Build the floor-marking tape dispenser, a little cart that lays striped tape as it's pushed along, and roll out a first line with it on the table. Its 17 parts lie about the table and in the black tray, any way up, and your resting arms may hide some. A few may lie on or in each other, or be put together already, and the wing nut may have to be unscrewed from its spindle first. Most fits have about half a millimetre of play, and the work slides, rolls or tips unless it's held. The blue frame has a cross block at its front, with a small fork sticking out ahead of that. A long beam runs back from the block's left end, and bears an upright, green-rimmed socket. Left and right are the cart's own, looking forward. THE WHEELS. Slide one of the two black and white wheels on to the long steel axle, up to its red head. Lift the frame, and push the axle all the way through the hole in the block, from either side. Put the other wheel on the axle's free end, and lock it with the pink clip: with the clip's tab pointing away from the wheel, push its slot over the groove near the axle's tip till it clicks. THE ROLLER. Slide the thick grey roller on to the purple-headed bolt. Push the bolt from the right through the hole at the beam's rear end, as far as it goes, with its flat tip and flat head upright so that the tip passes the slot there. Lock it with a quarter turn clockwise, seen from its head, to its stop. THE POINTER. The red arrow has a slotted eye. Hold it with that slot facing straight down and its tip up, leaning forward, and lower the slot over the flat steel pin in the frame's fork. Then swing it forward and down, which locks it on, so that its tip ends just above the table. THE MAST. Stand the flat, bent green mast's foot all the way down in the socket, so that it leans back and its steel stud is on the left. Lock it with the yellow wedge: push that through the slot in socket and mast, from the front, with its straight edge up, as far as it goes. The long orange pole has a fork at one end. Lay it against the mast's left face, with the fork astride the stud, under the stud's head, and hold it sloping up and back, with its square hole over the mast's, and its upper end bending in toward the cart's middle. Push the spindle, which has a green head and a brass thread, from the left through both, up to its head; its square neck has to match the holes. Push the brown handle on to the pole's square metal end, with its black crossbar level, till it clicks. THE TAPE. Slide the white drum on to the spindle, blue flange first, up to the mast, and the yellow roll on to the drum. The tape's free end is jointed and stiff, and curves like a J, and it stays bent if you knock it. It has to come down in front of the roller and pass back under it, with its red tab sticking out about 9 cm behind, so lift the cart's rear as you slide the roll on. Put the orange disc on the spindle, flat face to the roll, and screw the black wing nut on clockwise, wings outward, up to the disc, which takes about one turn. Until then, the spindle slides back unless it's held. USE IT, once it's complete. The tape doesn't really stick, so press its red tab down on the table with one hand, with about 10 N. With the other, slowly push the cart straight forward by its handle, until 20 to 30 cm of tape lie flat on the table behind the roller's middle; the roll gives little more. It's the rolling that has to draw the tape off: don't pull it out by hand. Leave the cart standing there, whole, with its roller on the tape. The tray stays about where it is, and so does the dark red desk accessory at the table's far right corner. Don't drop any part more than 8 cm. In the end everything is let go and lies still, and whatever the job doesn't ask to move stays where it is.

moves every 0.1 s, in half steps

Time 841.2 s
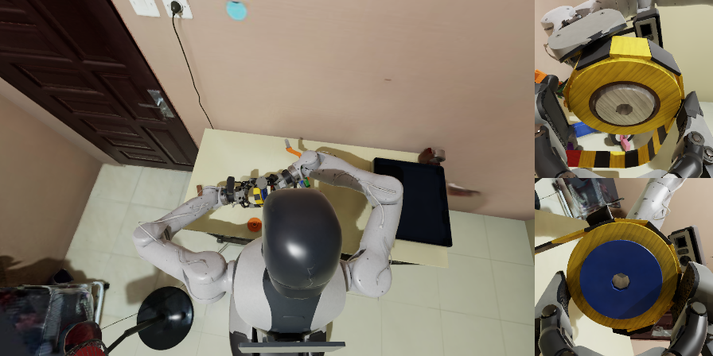C570 R488749322415514450467410530100e602709312 L494748323594466502502500400102e393728270

L504498499
L504498497
L504498497
L504498497
L504498497
L504498497
L504498497
L504498497
L504498497
L504498497
L504498497
L504498497
L504498497
L504498497
L504498497
L504498497
L504498497
L504498497
L504498497
L504498497
L504498497
L504498497
L504498497
R500502498500500500514 L504498497
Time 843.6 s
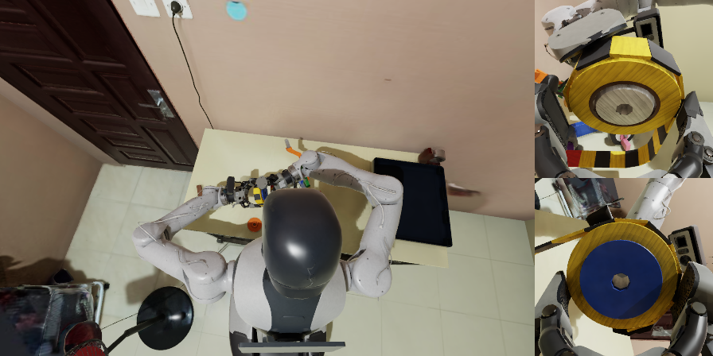C570 R488749322415514450467410530100e602709312 L494748323594466502502500400102e393728270

R500502498500500500513 L504498497
R500502500500500500511 L504498499
hold
hold
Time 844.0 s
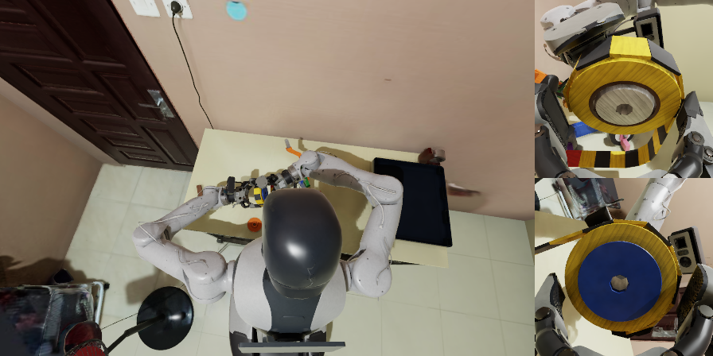C570 R488749322415514449467410530111e602709312 L494748323594466502502500400102e393728270

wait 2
R500502502500500500509
R502502500500500500509
R511498506500500500506
R523498512
